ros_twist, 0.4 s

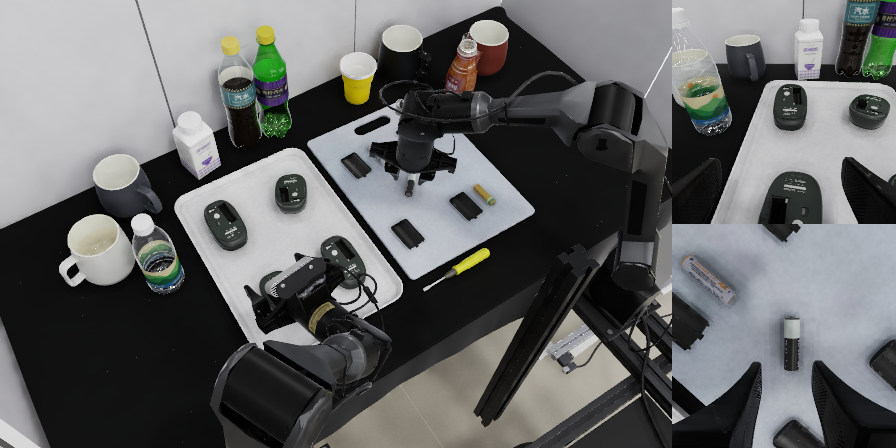R 341 -117 63, 20 -17 -97, -72 -70 -3, 36. L 264 194 102, 92 11 -37, 11 -99 -2, 86. Camera -196 373 952, 48 -30 -83, -53 -85 0

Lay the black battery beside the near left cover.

right_twist: {linear: {x: 0.000, y: 0.003, z: 0.000}, angular: {x: 0.00, y: 0.00, z: -0.01}}
right_gripper: {position: 0.036}
left_twist: {linear: {x: 0.003, y: 0.000, z: 0.004}, angular: {x: 0.00, y: 0.00, z: 0.01}}
left_gripper: {position: 0.087}
